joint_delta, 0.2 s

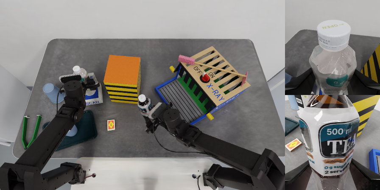R joints 48 77 35 13 1 -4, 276 -18 134, 58 63 -51, 75 -66 2, 62. L joints -8 74 44 7 -16 -8, 413 296 198, 89 16 -43, 19 -98 2, 54. Camera 2 8 893, 43 1 -90, 2 -100 0

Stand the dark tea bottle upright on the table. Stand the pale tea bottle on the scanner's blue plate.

R530550453699503517459 L500509488516497502460
